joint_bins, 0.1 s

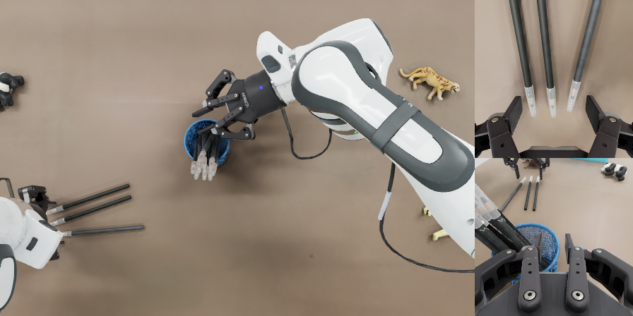R joints -1 48 33 -80 45 120 -109, 601 71 107, -28 84 -47, 95 31 -2, 32. L joints -8 -7 -1 -152 -1 144 72, 410 377 14, -3 0 -100, -97 -24 2, 79. Camera 437 13 883, 12 -1 -99, -1 -100 1

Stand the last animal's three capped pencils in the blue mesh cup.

128 128 128 128 128 128 128 94 128 128 128 128 128 128 128 231
